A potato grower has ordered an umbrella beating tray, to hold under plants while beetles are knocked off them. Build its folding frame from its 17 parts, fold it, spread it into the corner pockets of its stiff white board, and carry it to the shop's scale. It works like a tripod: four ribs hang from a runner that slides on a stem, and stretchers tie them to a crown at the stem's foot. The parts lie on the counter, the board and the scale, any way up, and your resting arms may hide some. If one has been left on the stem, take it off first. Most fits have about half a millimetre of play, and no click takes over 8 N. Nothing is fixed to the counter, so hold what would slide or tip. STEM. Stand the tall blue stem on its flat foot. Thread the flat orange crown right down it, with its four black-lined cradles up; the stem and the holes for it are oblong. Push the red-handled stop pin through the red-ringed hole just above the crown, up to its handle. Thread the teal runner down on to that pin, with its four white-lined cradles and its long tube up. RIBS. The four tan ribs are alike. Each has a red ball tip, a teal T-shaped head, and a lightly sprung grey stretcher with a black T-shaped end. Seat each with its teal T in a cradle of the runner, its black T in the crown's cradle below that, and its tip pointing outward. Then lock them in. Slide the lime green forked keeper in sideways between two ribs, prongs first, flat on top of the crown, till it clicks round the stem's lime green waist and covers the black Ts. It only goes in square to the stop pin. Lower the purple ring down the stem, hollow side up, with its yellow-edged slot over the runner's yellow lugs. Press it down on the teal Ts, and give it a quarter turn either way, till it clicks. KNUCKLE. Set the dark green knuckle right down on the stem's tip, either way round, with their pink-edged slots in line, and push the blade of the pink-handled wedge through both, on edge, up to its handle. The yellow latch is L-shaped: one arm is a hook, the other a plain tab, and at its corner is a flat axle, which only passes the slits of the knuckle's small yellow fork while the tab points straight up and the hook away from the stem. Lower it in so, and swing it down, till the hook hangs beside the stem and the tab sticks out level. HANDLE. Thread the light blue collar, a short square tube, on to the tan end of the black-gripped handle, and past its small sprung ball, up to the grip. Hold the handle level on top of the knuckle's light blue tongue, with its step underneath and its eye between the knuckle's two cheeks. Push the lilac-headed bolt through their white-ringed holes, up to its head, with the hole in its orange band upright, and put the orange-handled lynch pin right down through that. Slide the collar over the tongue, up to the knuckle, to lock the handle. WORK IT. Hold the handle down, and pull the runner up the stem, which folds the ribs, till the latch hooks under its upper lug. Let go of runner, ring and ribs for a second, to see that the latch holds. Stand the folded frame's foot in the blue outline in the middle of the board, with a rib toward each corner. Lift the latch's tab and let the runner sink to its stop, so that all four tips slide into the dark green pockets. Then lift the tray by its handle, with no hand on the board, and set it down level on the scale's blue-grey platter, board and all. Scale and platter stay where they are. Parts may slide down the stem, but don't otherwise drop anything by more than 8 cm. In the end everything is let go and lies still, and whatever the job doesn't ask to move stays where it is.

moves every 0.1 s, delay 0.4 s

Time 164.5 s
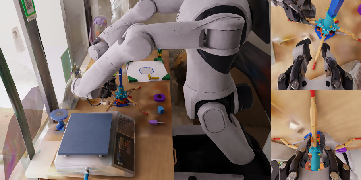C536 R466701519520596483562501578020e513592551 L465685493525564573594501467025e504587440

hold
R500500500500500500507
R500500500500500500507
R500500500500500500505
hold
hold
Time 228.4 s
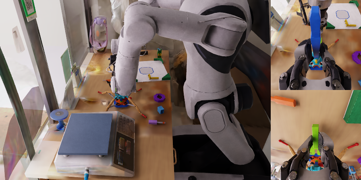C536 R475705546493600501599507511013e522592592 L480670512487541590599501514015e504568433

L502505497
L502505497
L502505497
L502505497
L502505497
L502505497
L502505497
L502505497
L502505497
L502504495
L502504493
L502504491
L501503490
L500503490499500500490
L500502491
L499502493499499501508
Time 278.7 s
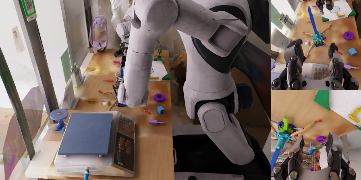C536 R499684549514597482577501563059e532572605 L491651474488534593598521505061e514551410

R524499488499488499507 L500500482504505509507
R521501486500488500500e490488481 L501504483502505508500
R524502482500485500500e485487474 L503503482502508511500e509514480
R521501487501487499500 L501503485501506508500e511512478
R519504485500487499500 L497502487502505509500
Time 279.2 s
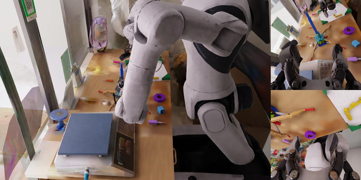C536 R512683545519597485560500580079e530565601 L493650463493523597593538497079e516558400

R522506478500484500500 L500503486501509511500
R520505480500488499500e487498475 L501505488500507508500
R517507480500487499500e486500470 L500505490500507508500e506512488
R518510478500484499500 L502506489500510511500e507514486
R515508481499488499500 L497504491501506509500
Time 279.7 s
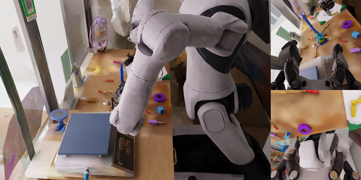C536 R522684537522597491539500592080e525563592 L494651455503520598584553487080e519563394

R511510482499489499500 L498505494500507507500
R509512480500487500500e489507468 L501507494499509507500
R510511480500488499500e490507467 L500506495499508507500e502510496
R505507489500493500500 L499504497500505504500e506508491
R502507491500494500500 L496501499
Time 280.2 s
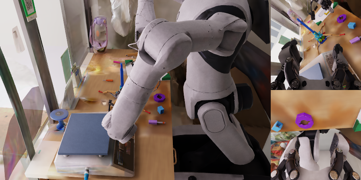C536 R531688527525597496517500599080e518565579 L495654450514521597572565475080e520568391

R501508491500493500500
R502508491500494500500
R502507493500495500500 Le507502492
R502505494499496499500 Le508503491
R501505494499497499500e499500487 L498499501
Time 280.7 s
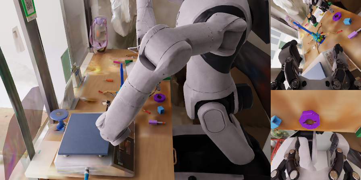C536 R534693520525597500500500600080e514568568 L495656448522523595564570469080e521571389

R500505495500497500500e499499486
R500504497501497500500
R500504496500497500500
R500503498 Le508503491
Le508503491
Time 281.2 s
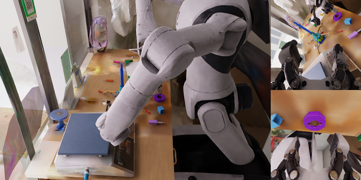C536 R535696516526597501493501600080e513570562 L495656448521522595565570469080e522572387

hold
hold
hold
hold
hold
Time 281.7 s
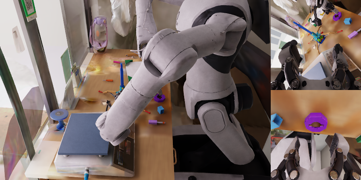C536 R535697515526597502490500599080e513571559 L495656448521522595564570469080e524573386

hold
hold
hold
R501510500
R502518500
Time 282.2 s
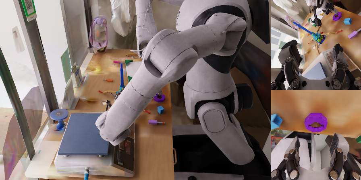C536 R535697515526597502489500599080e513571559 L495656448522523595564570469080e524573386

R503519501
R502512501
R502510500
R501510500
R501509500
R500508500
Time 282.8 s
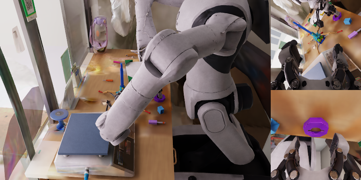C536 R535703515526596502489500599080e512576558 L495656448522523595564570469080e524573385

R500507500
R501506501
R501506500
R500507500
R500505500
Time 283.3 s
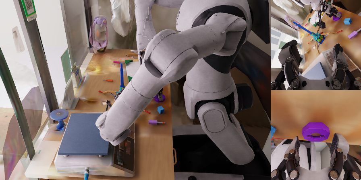C536 R536707515526596502489500599080e512579557 L495656448522523595564570469080e524573385

R500502500500500500468
R500500500500500500468
R500500500500500500479
R500500500500500500481
R500500500500500500481
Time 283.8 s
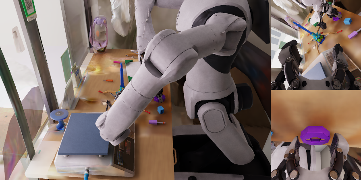C536 R536710515526596502489500599074e512582556 L495656448522523595564570469080e524573385

R500500500500500500481
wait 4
R500494500
R500488500
R498476499
R496468499
R496478499
R498492499
hold
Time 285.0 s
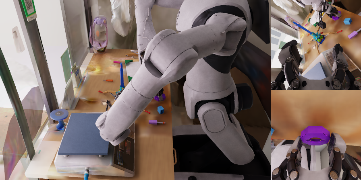C536 R537706516526596503489500599068e512579557 L495656448522523595564570469080e524573385

hold
hold
R497487496497500503490
R495474493493500507490
R492462485488500510490
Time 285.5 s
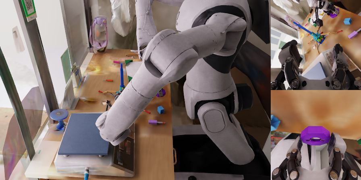C536 R536700515526596502489501599068e513572559 L495656448522523595564570469080e524573385

R490456479486500511490
R487456473485500512490e511479532
R486459470485500512490e510487529
R486464467485500511490
R484468464485500512490
R484474466486500511490
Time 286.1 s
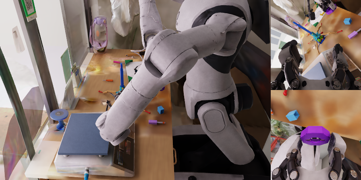C536 R532684508511598486488516598068e516562568 L495656448522523595564570469080e524573385

R486479469488499510490
R488485476491500508490e498509505
R488487475490500508490e496513505
R487487471488500508490
R489490476491500506490
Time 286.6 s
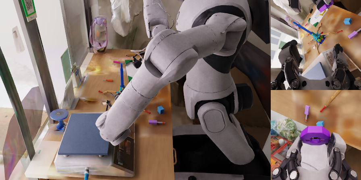C536 R524668491491592461483537591068e519559576 L495656448522523595564570469080e524573385

R487492476490500507490
R483491471488500510490
R489495480492500507490
R488497481491500507490e495520499
R483497478488500509490e494525500
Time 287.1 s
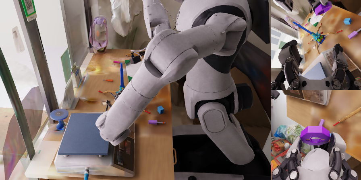C536 R517661478479581445476550583068e518563576 L495656448522523595564570469080e524573385

R488499484491500506490
R490502490493500505490
R488501489491500507490
R488503492492501506490
R492504495495501504490
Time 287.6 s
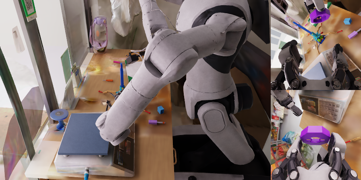C536 R509658467467565431467560573068e515571574 L495656448522523595564570469080e524573385

R493504497496500503490
R493503497495500504490
R493503499496500504490
R495504499496500503490
R494503499496500503490e500512503
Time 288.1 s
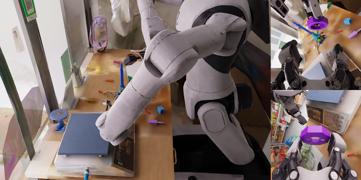C536 R504658462461552424461566565068e514577573 L495656448522523595564570469080e524573385

R494504500497500503490
R494503500497501502490
R497502500
hold
hold
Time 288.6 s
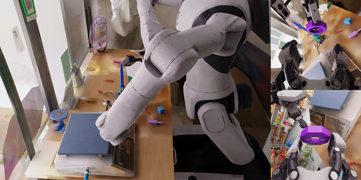C536 R500658461458543420456568559068e514582573 L495656448522523595564570469080e524573385

hold
L502502508
L504504517
L506505524
L505505524
L505504521
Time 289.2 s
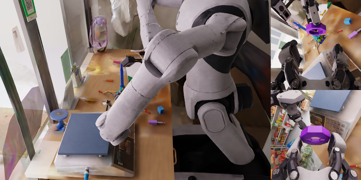C536 R499659461457541419456568558068e514583574 L495656448521523595564570469080e524573386

L504503515e500505500
L503502512e501505498
L502501511
L502502510
L502502508
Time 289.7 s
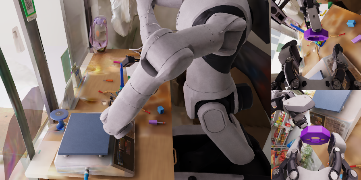C536 R499659461457541419456568558068e514584574 L497659458522523595564570468080e522574388

L501501505
L501500505
L502501506
L502501508
L502501507
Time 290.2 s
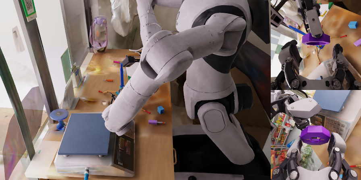C536 R499659461457541419456568558068e514584574 L498660463521523595564570469080e521575388

L501500505501501501468
L500500502501501501468
L500500501500500500479
L500500501500500500482
L500500500500500500482
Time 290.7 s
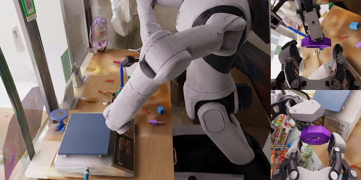C536 R499659461457541419456568558068e514584574 L499660465522523595564570469075e521575389

L500500500500500500482
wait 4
R500499500500500500515
R500499500500500500515
R500500500500500500511
hold
hold
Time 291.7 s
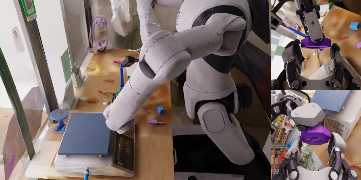C536 R499659462457541419456568558069e514584574 L499660466522522595564570469068e521576389

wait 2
R504496508
R508493515
R507492516
R504496509
R503496507
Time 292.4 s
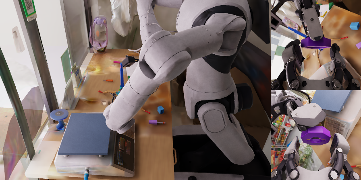C536 R500659462457541419456568558081e514583574 L499660466522522595564570469068e521576389

R503496508
R503496509
R502496507e503500510
R502497506e503501509
R502497505
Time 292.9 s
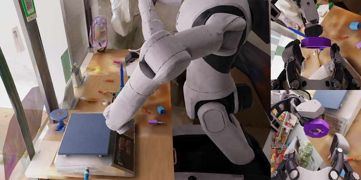C536 R503656467457541419456568558081e515581579 L499660466522522595564570469068e521576389

R503498505
R503498505
R502498503
hold
hold
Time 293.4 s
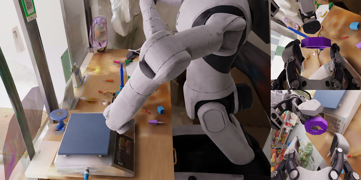C536 R504654470457541419456568558081e517580583 L499660466522522595564570469068e521576389

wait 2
R505491502500496504500 L493491503499502504490
R511482503500492507500 L487482506499505508490
R510476512499489510500 L478473511499507514490
R507473520499486512500 L473469514498508517490
R498479529501488512500 L472471516498507516490
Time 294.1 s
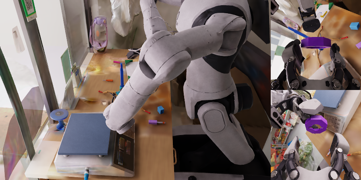C536 R505653471458540419454568558081e518578585 L499660466522523595563571468068e520575389

R491483532501490511500e527481535 L475477515498507514490
R489488529500492508500e524490531 L480483512499506511490
R485491529499493508488 L481485513499505511490
R484494532500492509488 L483487513499505511490
R481495535501493509492 L482486515499506511490
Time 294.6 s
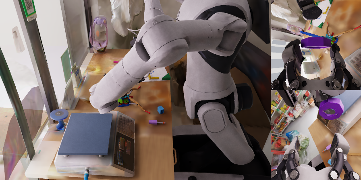C536 R509642480470532410431557544081e524566593 L488648471527532591541582459068e518566393

R486497523501496505500 L487491509499504507490
R485499522501496505489e513504514 L488491510499503507490
R485499527500492507490e514508516 L486492512499505510490
R477499533499493508494 L483488517499506512490
R484502523500496505500 L488492512499503507490
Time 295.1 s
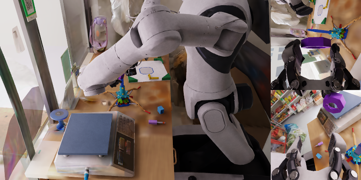C536 R503637494479528406418547532069e535562605 L480641478530539587521586454068e515562399

R483504523501496505489 L489493512499503507490
R484505527500492507489 L487494514499505510490
R477506532500493509494 L485491518499506511490
R484505521500496505500 L490494512499503507490
R483507519500495506490e497516502 L490494513499504508490
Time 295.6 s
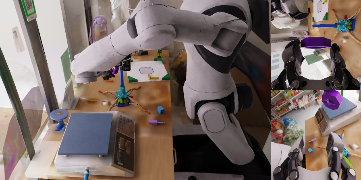C536 R497637507488526404410537521057e540564611 L474638483530546584505587451068e513560405

R482511523500491508489e493522500 L488494516499506511490
R478512525500492508493 L487493519499505511490
R479518520499490510492 L487494522499506513490
R479524516499488512493 L487494526498508516490
R486519509500493506495 L492495518499505510490
